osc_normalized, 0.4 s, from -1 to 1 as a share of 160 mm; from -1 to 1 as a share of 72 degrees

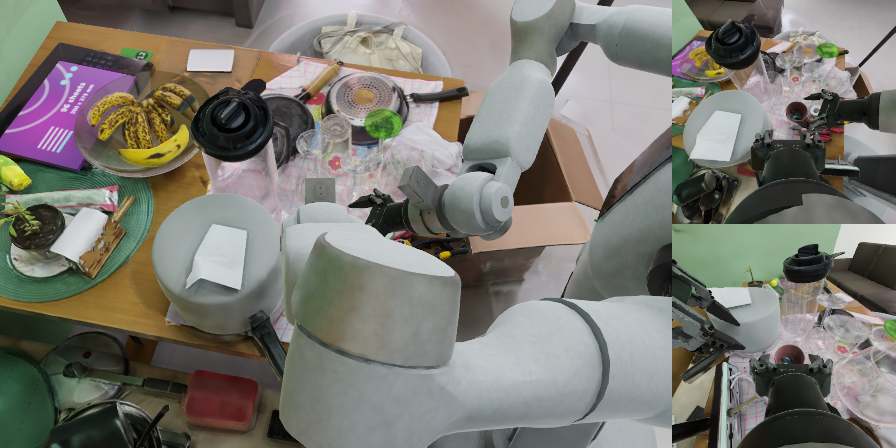R 464 38 118, 74 11 -66, 15 -99 0, 89. L 453 133 185, 30 -37 -88, -83 -55 -5, 61. Camera 178 520 1040, 27 -44 -85, -86 -52 0

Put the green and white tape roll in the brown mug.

[-0.064, 0.020, 0.341, 0.009, -0.030, 0.112, -0.74, 0.000, 0.000, 0.000, 0.000, 0.000, 0.000, -0.21]
